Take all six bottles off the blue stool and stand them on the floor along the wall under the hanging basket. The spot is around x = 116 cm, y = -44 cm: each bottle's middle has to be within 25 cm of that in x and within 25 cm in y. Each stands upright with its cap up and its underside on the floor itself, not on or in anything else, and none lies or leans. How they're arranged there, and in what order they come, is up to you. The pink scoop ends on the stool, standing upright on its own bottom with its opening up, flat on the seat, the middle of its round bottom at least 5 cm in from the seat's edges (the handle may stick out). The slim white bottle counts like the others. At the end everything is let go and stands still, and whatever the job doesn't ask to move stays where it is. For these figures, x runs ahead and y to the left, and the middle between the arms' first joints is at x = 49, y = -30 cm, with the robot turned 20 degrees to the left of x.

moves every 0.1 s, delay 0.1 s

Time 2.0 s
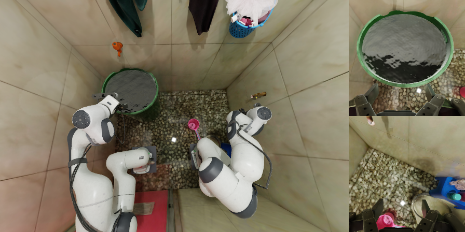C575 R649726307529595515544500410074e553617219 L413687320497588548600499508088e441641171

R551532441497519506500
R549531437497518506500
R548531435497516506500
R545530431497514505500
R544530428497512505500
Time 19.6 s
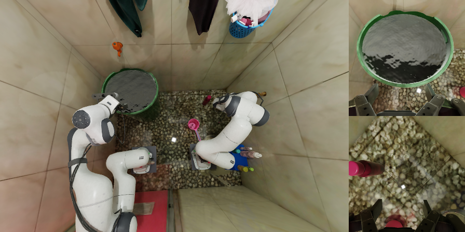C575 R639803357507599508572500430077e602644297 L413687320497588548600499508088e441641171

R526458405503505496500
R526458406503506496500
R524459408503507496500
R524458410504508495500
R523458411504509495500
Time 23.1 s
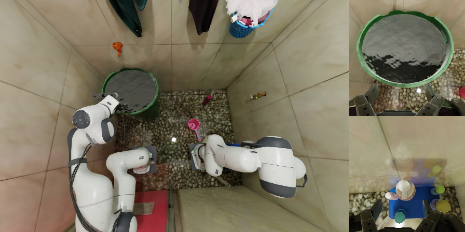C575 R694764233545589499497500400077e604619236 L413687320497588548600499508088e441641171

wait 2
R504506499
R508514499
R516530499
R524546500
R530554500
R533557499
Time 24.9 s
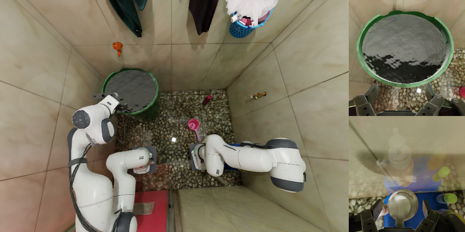C575 R704783233545589499497501400077e627634235 L413687320497588548600499508088e441641171

R500503499499500500460
R500502499500500500460
R499501499500500500460
R499501499500500500460
R498494497500500500460
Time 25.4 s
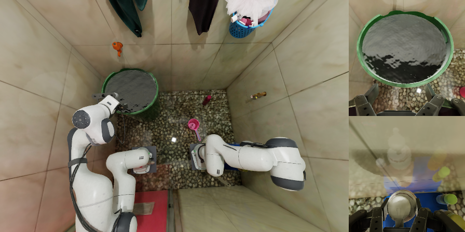C575 R705784233545589499497500400051e627634236 L413687320497588548600499508088e441641171

R497487495
R494472490499500502490
R491458485498500504490
R488440482497500505490
R488422482496500504490
R489407488497499502490
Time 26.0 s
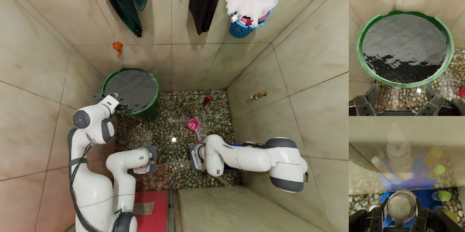C575 R704780229540591496496498400051e622630236 L413687320497588548600499508088e441641171

R487400494497499501490
R485399499498499501490
R485401500497499501490
R485410501
R487418501498500500490
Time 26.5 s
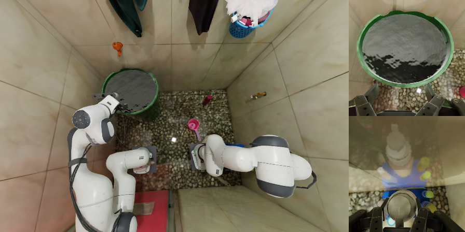C575 R704752226536593494497495400051e597616237 L413687320497588548600499508088e441641171

R488434500
R490448500
R493463501
R495473502
R497479502
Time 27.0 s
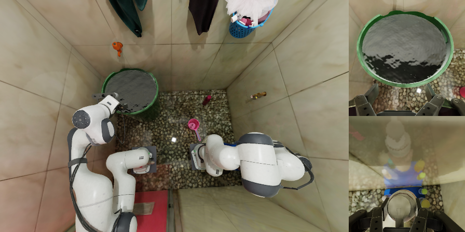C575 R702737226535593493497493400051e581613239 L413687320497588548600499508088e441641171

R497481502
R497481502
R497480502
R497481502
R498483501
R498488499
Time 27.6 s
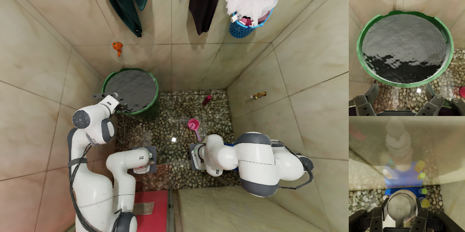C575 R701735226535593493497493400051e580612239 L413687320497588548600499508088e441641171

R498494498
R497501498
R498504498
R500505498
R502503498
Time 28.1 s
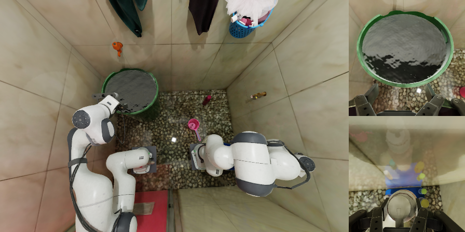C575 R700731227536593493497493400051e576612239 L413687320497588548600499508088e441641171

R503501499
R504501499
R504501500
R504501500
R504501500
R503501500
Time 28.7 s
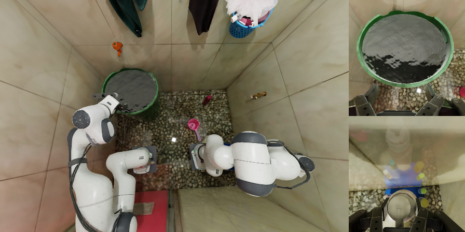C575 R700731226536593492497493400051e576612240 L413687320497588548600499508088e441641171

R502502499
R502502499
R502502499
R500502507499498500490
R497501514499496500490
R492501530499491500490
R486500544500487500490
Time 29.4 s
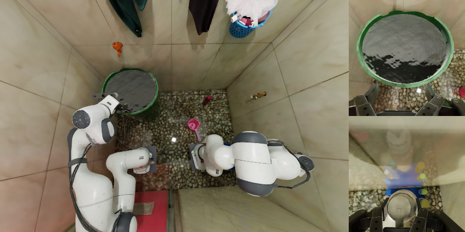C575 R701732228537593493499493400051e576612240 L413687320497588548600499508088e441641171

R479500562500483500490
R473498574501481500490
R467495581501479499490
R464492583501478499490
R462491582501478498490
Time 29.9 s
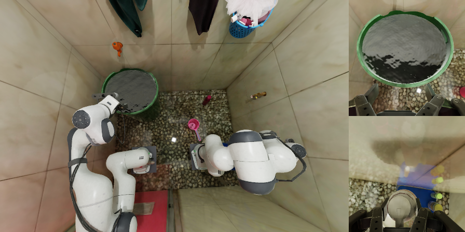C575 R697734248536593499518492402051e575612241 L413687320497588548600499508088e441641171

R462491580501478499490
R463492579501478499490
R464493578501477499490
R465493578502477499490
R465494578502478499490
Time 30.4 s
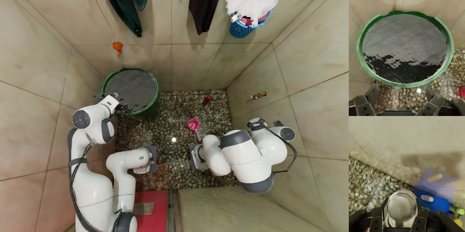C575 R686734282535593511549492413051e570612241 L413687320497588548600499508088e441641171

R466494578502478499490
R468495578501478499490
R470497579501477500490
R474500581501477500490
R476506583501477501490
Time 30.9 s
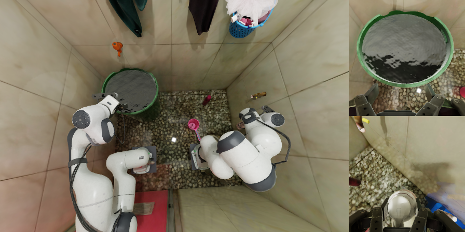C575 R673733311531592522572492431051e570612242 L413687320497588548600499508088e441641171

R478512584501478501490
R478519583502478502490
R479524583502477502490
R479530581502477502490
R479534579501477501490
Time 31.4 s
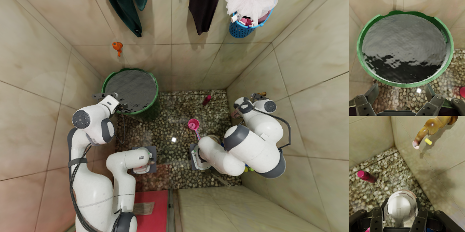C575 R663737339523592532589493455051e580613251 L413687320497588548600499508088e441641171

R479540577502478501490
R479545576502478502490
R480551573502479502490
R481555570502479502490
R482560567503480502490
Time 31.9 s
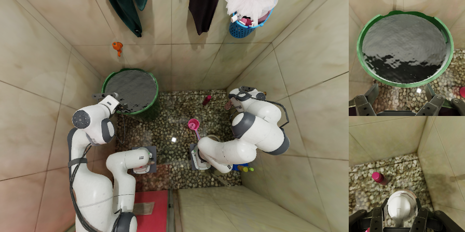C575 R654752365512592538598495483051e595621268 L413687320497588548600499508088e441641171

R482564564503480503490
R483568559503481503490
R484571556503482503490
R486574552503483503490
R486577548503484503490
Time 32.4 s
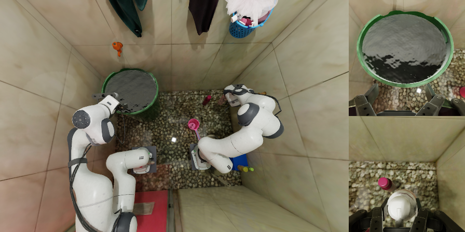C575 R646776385499591542600497508051e611639284 L413687320497588548600499508088e441641171

R487578542502486503490
R489579537502488502490
R490578531502490502490
R490578527502492501490
R490576521502494501490
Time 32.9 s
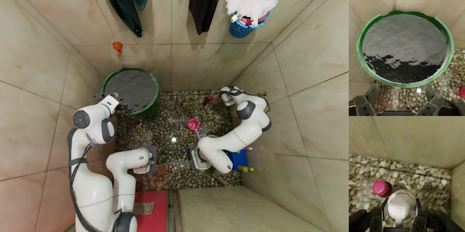C575 R643804397490590543597500523051e623664295 L413687320497588548600499508088e441641171

R490574518501495501490
R490565514501496501490
R491556512501497500490
R491541511
R490529510
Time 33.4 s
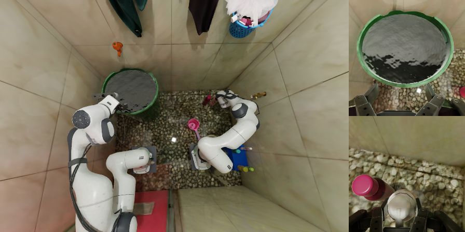C575 R643828399488589544597500526051e626686300 L413687320497588548600499508088e441641171

R489520509
R488515507500497500490
R488510506499497500490
R487507504499497501490
R486505504499497501490
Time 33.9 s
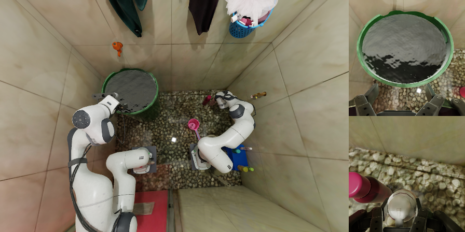C575 R644835401489589545597499525051e626694301 L413687320497588548600499508088e441641171

R485505503499497501490
R485505502499496501490
R484505502499496501490
R485504501499497501490
R489503501
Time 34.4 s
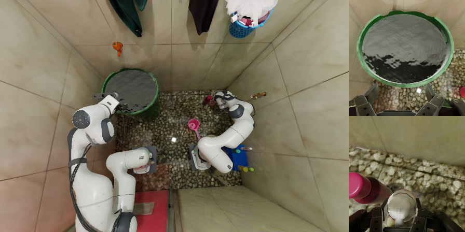C575 R643835401488589544596499528051e626694301 L413687320497588548600499508088e441641171

R494502500
R498502499
R500502498
R500502498
R501502498
R501502497
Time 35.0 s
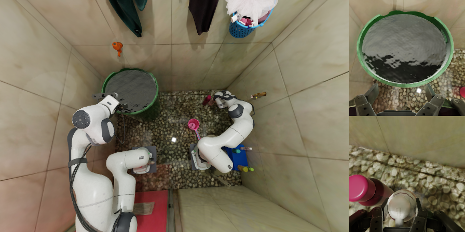C575 R641835402487589544596499529051e625695302 L413687320497588548600499508088e441641171

R500502497
R500502497
R500502497
R500501497
R500501497
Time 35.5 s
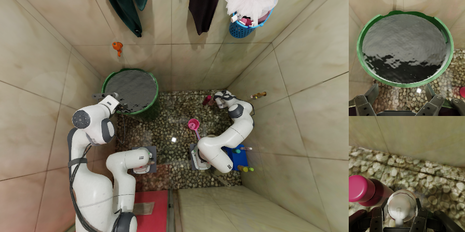C575 R641835402487589544596500528051e625695302 L413687320497588548600499508088e441641171

R500501498499500500522
R500501498499500500522
R500501498499500500522
R500501498499500500518
R502493497500500499505
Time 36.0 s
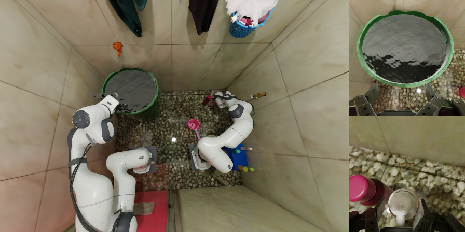C575 R640836402487589543596501528071e625694301 L413687320497588548600499508088e441641171

R503484495
R504467491
R504449486500501499500
R503439476499505499500
R501434467498509500500
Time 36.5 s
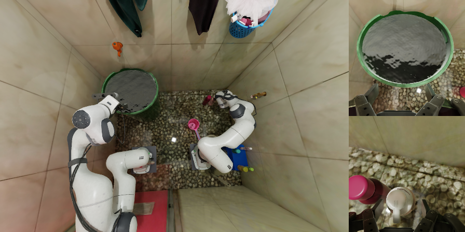C575 R643830401488589544596500527073e626690300 L413687320497588548600499508088e441641171

R500443453496517500500
R499453443495525500500
R500464434494531499480
R502470428493535499480
R505473425492536499480
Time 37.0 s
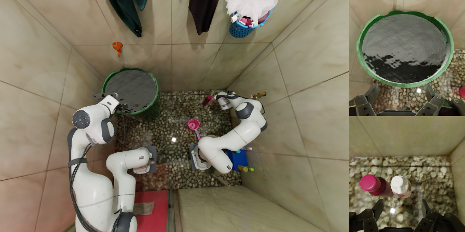C575 R645815389498590543600502501066e626670296 L413687320497588548600499508088e441641171

R508472424492537499495
R511469425493536499500
R512467424494535499500
R514466423495534499500
R516466420495533499500
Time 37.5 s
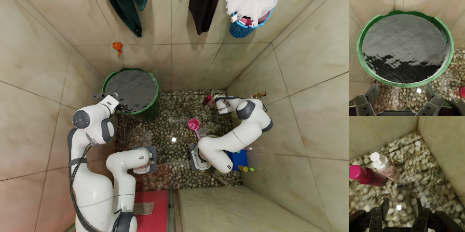C575 R649810365513593534590503457053e621657294 L413687320497588548600499508088e441641171

R517466418495532499500
R519466417496531500500
R520465416497529499500
R522464414498528499500
R522464413498526499500
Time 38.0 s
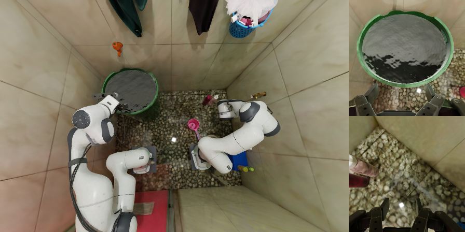C575 R657802339523595522566501425053e619647287 L413687320497588548600499508088e441641171

R521464413498525499500
R521463414499523499500
R521462415499522498500
R522462415500520498500
R522462416500518497500
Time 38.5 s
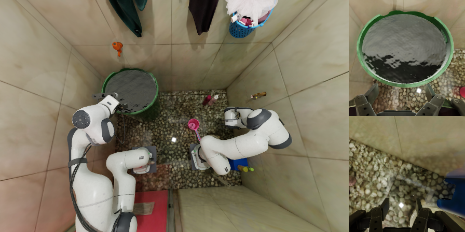C575 R668795309527595513541500409053e621637272 L413687320497588548600499508088e441641171

R523462417500516497500
R523463417500515497500
R523464418500514497500
R524465418500514497500
R525472418500513497500
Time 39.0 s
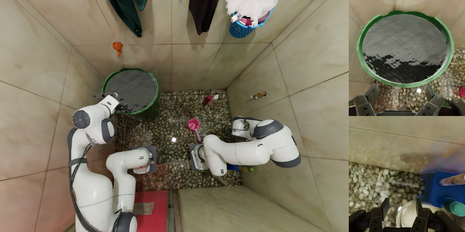C575 R679786279532595507520500402053e620630255 L413687320497588548600499508088e441641171

R527478419500512497500
R525490429500509497500
R523500438499507498500
R518506456499504499500
R517511472
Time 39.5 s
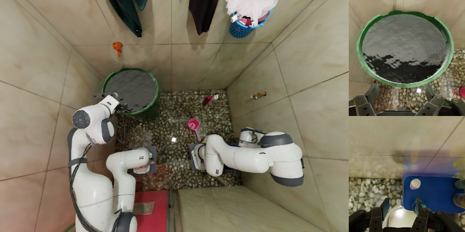C575 R689782252535594503507500400053e619627241 L413687320497588548600499508088e441641171

R513510487
R510507494
R507504497
R506500496
R506499496
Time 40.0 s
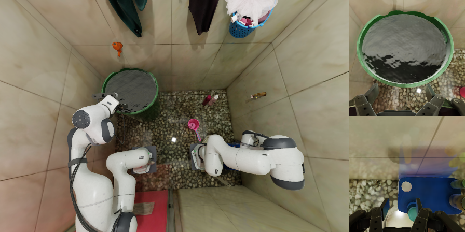C575 R691785248534594503505501400053e622630237 L413687320497588548600499508088e441641171

R506498495
R505498495
R503499496
R502500497
hold
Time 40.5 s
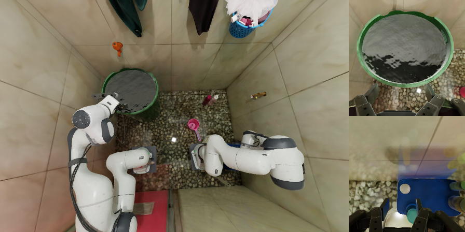C575 R693785247535594502505500400053e622630237 L413687320497588548600499508088e441641171

hold
hold
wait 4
R503507501
R505515501
R511531501
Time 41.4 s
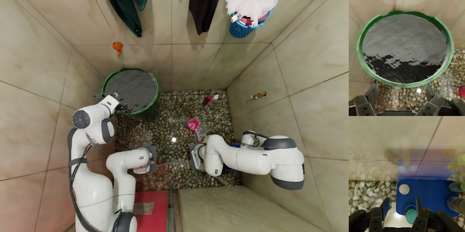C575 R693785247535594502506500400053e624631237 L413687320497588548600499508088e441641171

R516545501
R519551501
R520553502
R517543502
R515533502
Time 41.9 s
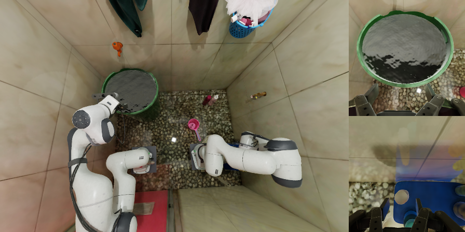C575 R697799246535594502506500400053e635642235 L413687320497588548600499508088e441641171

R510518502
R507506502
R504499503
R502496503
R501496503
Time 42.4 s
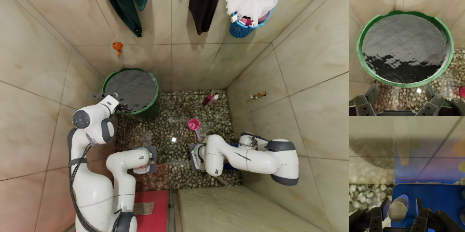C575 R700806246535594502506500400053e640650235 L413687320497588548600499508088e441641171

R500496502
R500496502500500500460
R500496501500501500460
R499496500500501500460
R499496500501501500462
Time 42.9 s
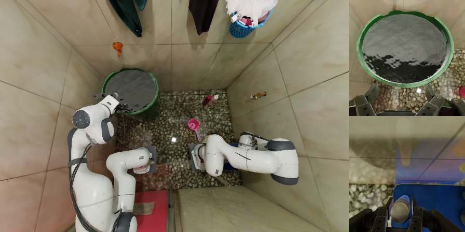C575 R701806247535594502507499400033e640650235 L413687320497588548600499508088e441641171

R499496500501501500472
R499496499501501500472
R499490499501501500473
R498484500
R497473500e482474506
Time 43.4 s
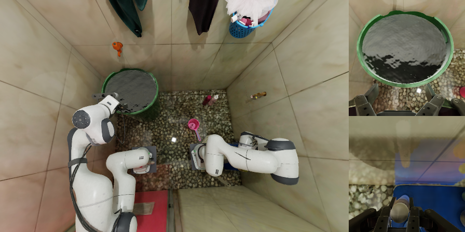C575 R702805247536593501506499400028e640649236 L413687320497588548600499508088e441641171

R494464500
R492464500
R490467501
R490478502
R490489502
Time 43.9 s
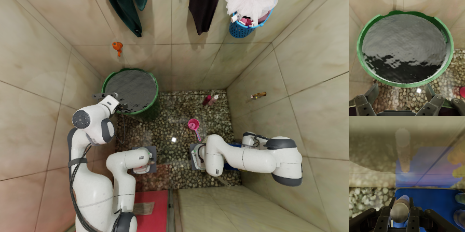C575 R703796246537593502506500400028e634641237 L413687320497588548600499508088e441640171

R491497501
R492501501
R493502501
R495501501
R497500501
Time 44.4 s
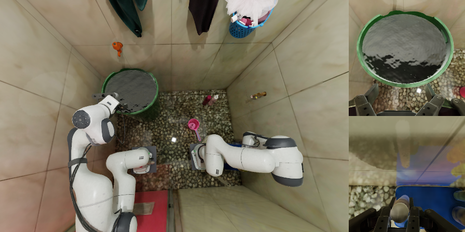C575 R701793247536593502506500400028e632638238 L413687320497588548600499508088e441640171

hold
hold
R501498500
hold
hold
hold
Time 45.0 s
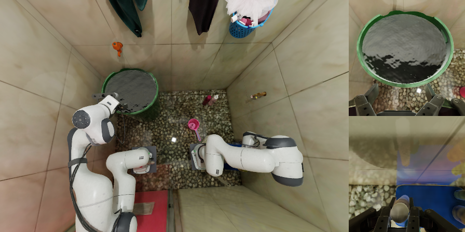C575 R701793247535594502506500400028e631638238 L413687320497588548600499508088e441640171

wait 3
R497501507500498500490
R494501514500496500490
R488501530500492500490
R483500543500489500490
R477499560500484499490
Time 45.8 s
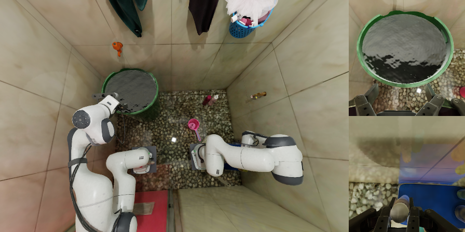C575 R698794251534594503510500400028e631638240 L413687320497588548600499508088e441640171

R472498571500481499490
R469497578500479498490
R468497579500478498490
R469497578499477498490
R470498576499477498490
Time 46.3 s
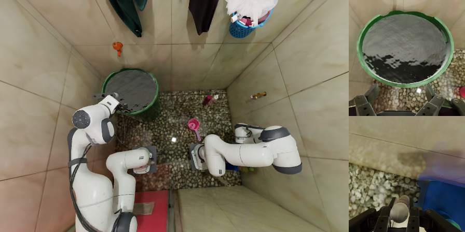C575 R687794278531594512531501405028e629637251 L413687320497588548600499508088e441640171

R469499575499477498490
R468501575499478498490
R466504574499479498490
R466508574499479498490
R465512574500479498490
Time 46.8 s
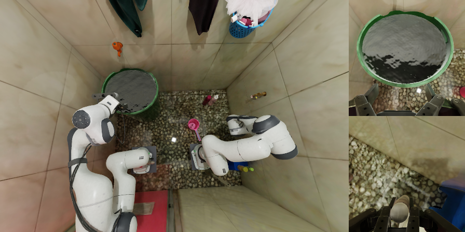C575 R672794307527594519556501417028e625637265 L413687320497588548600499508088e441640171

R465517575500480499490
R464524574500480499490e494525547
R462530574500481499490
R461536572500482499490
R459540571500483499490
